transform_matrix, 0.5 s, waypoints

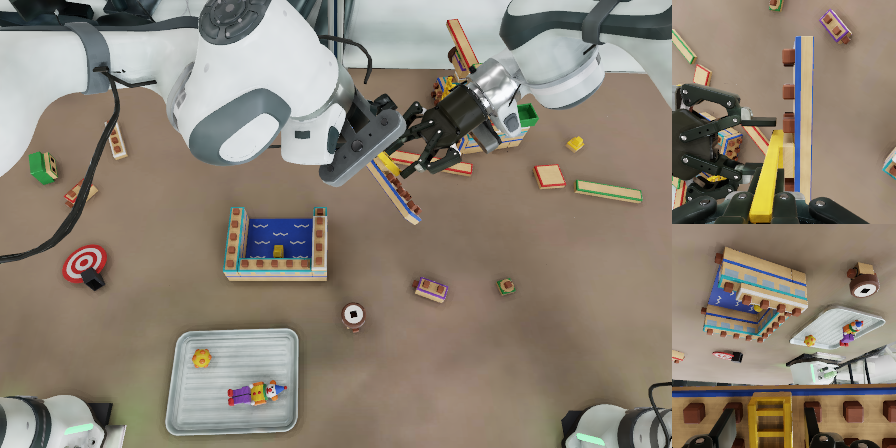R 457 -110 281, -43 75 -50, -87 -49 0, 53. L 428 -60 361, 24 -43 -87, -44 74 -50, 10. Camera 11 -1 904, 45 0 -89, 2 -100 1
right matrix: 0.247 -0.870 -0.426 0.457 -0.437 -0.492 0.753 -0.110 -0.865 0.000 -0.502 0.281; gripper: 0.053
left matrix: -0.862 -0.443 0.245 0.428 -0.506 0.745 -0.435 -0.060 0.011 -0.499 -0.867 0.361; gripper: 0.010

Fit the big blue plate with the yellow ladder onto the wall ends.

right matrix: 0.247 -0.866 -0.435 0.489 -0.434 -0.500 0.749 -0.169 -0.866 0.004 -0.499 0.344
left matrix: -0.865 -0.437 0.246 0.428 -0.502 0.749 -0.432 -0.061 0.004 -0.497 -0.868 0.361; gripper: 0.000
